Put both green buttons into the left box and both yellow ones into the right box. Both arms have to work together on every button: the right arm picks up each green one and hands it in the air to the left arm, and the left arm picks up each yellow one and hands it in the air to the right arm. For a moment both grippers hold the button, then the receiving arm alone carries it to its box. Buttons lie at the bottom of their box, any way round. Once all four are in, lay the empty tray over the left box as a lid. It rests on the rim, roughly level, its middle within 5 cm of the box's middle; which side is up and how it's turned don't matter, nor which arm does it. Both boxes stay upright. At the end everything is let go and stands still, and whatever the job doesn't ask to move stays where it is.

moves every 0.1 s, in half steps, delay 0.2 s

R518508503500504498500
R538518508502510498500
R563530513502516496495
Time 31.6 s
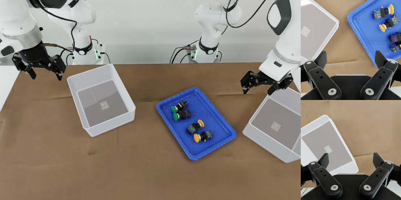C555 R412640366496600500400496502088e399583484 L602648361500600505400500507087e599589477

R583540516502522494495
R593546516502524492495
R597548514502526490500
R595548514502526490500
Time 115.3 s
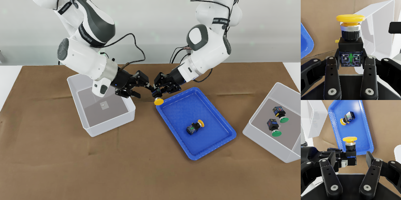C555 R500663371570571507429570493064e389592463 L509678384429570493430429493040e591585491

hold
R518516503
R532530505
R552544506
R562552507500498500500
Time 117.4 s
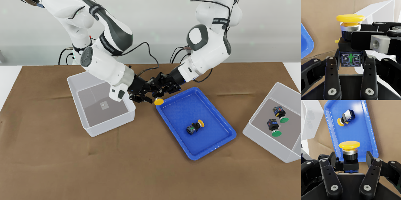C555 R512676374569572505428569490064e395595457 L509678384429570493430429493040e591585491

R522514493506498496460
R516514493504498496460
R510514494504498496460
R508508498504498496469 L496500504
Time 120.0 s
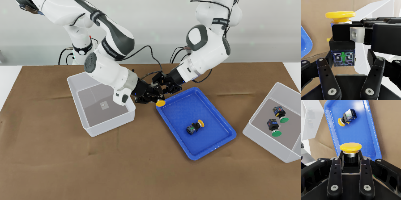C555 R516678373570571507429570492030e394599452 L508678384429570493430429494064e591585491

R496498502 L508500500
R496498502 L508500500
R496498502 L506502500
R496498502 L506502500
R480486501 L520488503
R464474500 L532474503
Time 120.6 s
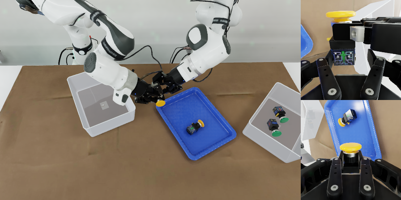C555 R516678373570571507429570492030e394599452 L508677384429570493430429493064e591585491

R436468501496496510490 L556460503498502500500
R412466504495490520490 L574452503498506498500
R414474508493488524490 L570460505498508498500
R407484510491486530490 L566484497492516492500
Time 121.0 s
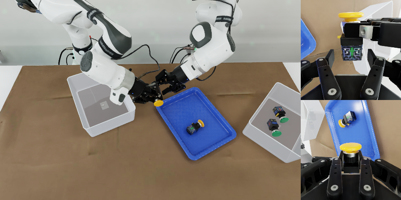C555 R511675371569572507428569492030e393597454 L514673383430571493429430494064e592584494

R403492512488484536490 L559506489489526487500
R411498512488484534490 L543518486486528489500
R403500510488484536490 L541526474484532489500
R397498509488484538490 L542532462483534487500
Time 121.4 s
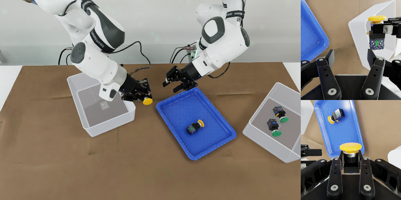C555 R499674372557582508420558484030e393593460 L525670383434575495425434502064e594583496

R408498508491484532490 L536532460484532489500
R402496508488484534490 L536536454485534487500
R398496507488480536490 L540538450485538487500
R406496508490482534490 L534534453486534489500
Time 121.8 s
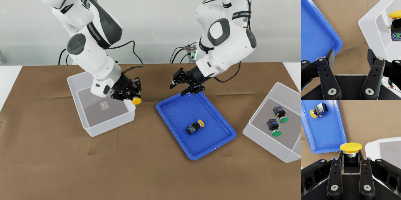C555 R488674372545589507413545478030e395590465 L532673381439579497421440515064e595583494

R402496508490482534490 L536536452486536489500
R398496507488480536490 L540538450485536487500
R406496508491482532490 L534536453486534489500
R403506510490480536490 L542538450485538487500
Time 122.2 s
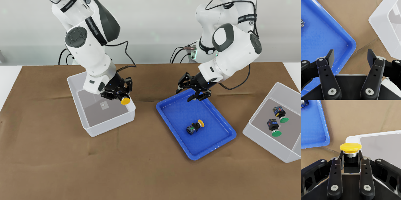C555 R474675372527596505409527470030e397588469 L540677376447585500420450533064e595585489

R397516511488478542490 L550542446483542485500
R401540514490480538490 L555544444483544483500
R411560518493482532490 L555546444483544483500
R429558519495486524490 L540540452487538487500
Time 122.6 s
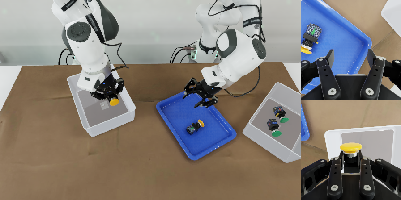C555 R462677370510600501408509462030e398587472 L549682371455589501423461550064e595586484

R451572514495488514490 L528534457488532491500
R467580511496490508490 L520530463490526494500
R478592509496492504490 L520528465492524494500
R488572509498492502490 L511522470494520496500
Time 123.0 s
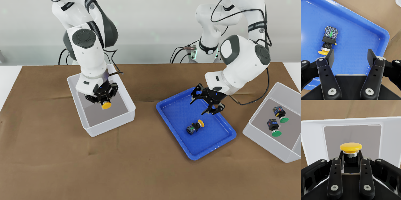C555 R454685372501600500409501459030e398587473 L555685366461592501428469562064e595588480

R496580506 L511522470494518496495
R500586502 L509522470494518496495
R504582500 L509522472494516498495
R506590502 L511524470494518498500
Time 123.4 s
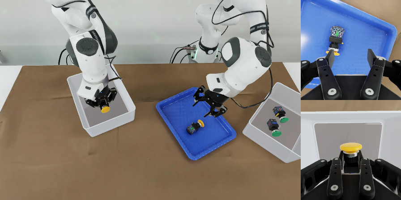C555 R452695373498600498410498457030e398587471 L558687365465594501431473568061e595589479

R506588502 L513526469494518496500
R506568502 L509524468494516498500
R506564502 L509524468494516498500
R504558502 L510526466492516496500
